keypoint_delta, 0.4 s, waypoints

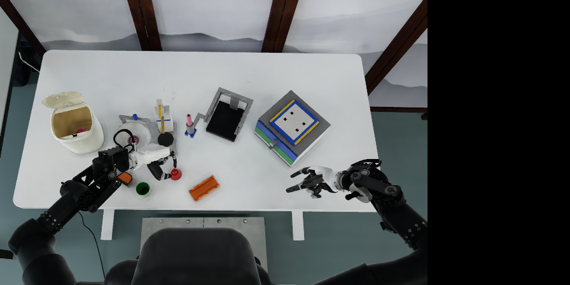R 235 1006 259, -95 30 8, 29 75 60, 90, tips -54 103 180, -55 208 187, -61 125 142, -81 131 131, -100 135 121. L -121 1108 328, 68 63 -38, 40 12 91, 27, tips 44 109 194, 51 166 206, 49 121 147, 71 121 140, 92 120 134. Camera 1165, 1 93 36, 100 -1 0

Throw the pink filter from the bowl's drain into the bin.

L500491502494499488504502511t500503500i500494499
